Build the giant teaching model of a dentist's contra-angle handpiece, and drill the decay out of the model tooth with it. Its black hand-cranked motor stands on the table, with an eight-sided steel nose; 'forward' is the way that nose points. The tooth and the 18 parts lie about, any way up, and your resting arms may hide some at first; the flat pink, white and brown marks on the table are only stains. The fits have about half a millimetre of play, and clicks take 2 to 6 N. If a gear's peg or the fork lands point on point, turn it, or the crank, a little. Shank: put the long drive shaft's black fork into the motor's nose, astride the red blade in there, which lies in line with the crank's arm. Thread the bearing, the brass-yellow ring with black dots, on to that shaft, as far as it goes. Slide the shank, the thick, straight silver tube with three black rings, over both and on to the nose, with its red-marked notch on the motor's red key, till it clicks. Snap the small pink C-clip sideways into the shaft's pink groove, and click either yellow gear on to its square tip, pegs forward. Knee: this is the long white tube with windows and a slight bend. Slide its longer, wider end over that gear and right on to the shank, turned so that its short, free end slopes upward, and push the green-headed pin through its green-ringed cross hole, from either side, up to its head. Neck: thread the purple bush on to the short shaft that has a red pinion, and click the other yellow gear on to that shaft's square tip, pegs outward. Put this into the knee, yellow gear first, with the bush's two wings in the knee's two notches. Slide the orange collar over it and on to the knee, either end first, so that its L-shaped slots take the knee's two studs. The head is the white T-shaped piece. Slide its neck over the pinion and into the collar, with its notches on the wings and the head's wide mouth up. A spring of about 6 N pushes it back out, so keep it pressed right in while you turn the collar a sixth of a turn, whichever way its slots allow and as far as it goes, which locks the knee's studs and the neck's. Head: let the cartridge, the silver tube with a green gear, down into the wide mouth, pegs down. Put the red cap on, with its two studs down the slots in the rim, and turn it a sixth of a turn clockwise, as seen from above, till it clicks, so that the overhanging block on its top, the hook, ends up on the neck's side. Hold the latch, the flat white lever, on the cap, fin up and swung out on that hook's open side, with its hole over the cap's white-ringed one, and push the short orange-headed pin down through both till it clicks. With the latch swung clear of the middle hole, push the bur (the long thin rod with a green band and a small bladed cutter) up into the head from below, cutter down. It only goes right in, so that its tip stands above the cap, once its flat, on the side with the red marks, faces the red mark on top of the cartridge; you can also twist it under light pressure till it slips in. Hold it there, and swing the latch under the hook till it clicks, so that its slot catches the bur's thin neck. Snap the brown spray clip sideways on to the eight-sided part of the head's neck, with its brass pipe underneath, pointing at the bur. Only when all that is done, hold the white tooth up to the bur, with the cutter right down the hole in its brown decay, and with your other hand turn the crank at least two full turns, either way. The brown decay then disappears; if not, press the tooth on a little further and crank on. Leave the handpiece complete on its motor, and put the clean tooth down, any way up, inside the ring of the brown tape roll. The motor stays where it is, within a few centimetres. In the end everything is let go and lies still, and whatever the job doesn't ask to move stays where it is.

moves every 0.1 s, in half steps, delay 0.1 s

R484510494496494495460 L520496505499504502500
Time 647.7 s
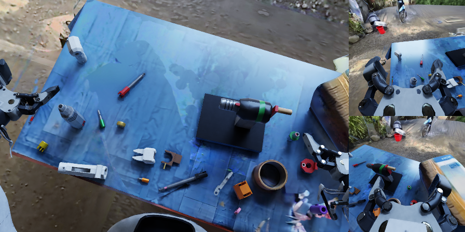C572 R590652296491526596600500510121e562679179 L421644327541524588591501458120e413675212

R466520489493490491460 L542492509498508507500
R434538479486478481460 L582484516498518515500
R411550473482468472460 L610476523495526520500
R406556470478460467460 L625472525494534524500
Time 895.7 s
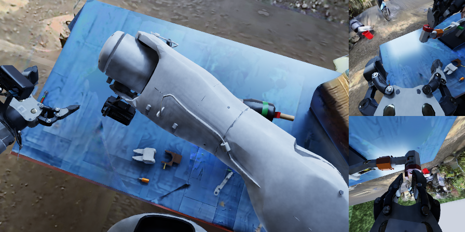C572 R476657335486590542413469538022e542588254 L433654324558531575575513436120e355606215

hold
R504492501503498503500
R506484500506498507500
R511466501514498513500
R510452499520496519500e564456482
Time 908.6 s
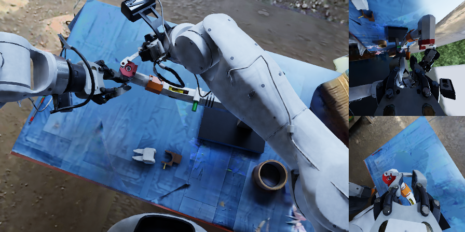C572 R481653348445572542573518566022e559603256 L471644324571568521487484598010e372604254

L485430565503492472492
L490452544501496483492
L500476521500498492492
L504490507e504510505
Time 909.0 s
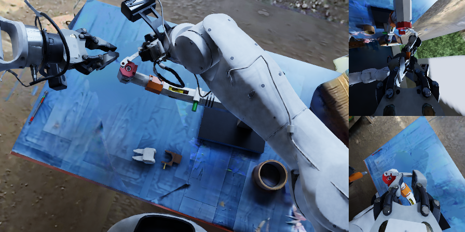C572 R481653348445572542573518566022e559603256 L468634334578557525480485597010e372604255

L506496498e503510503
L506500498
L504500499
L504500499
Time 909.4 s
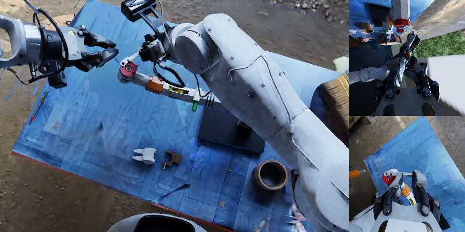C572 R481653348445572542573518566022e559603256 L469633334579557525480485597010e372605255

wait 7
R499502498499498504490 L504506499
R498502499497498505490 L508512500
R499506498496496507490 L516524500501498502492
R498506499494494508490 L521532500501496502492
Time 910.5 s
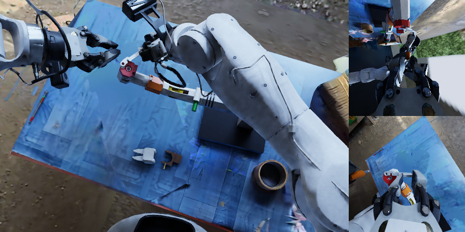C572 R481653348442571540571521567022e559604256 L470635335578557527479484596010e373606255

R499510498494494508490 L520538498
R498508499494494508490 L516540498499498502492
R498510499495496504490 L508532498
R498508501 L501522498e502522499
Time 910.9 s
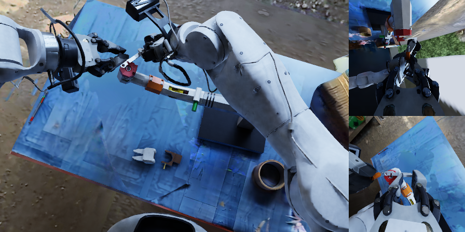C572 R481654348437569535567527569022e558606256 L473642335577558528477484596010e374608256

R498504499 L500512500e499518498
R498504499 L502504499
L500500500
hold
